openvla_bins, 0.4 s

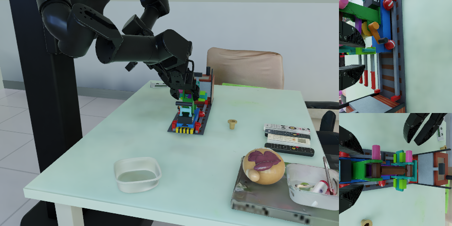R 66 -64 1255, 16 42 90, 97 9 -21, 57. L 16 -133 1416, 63 76 16, 25 -40 88, 33. Camera 556, 0 -93 -37

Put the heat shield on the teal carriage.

143 113 112 134 122 128 139 113 109 167 168 137 166 59
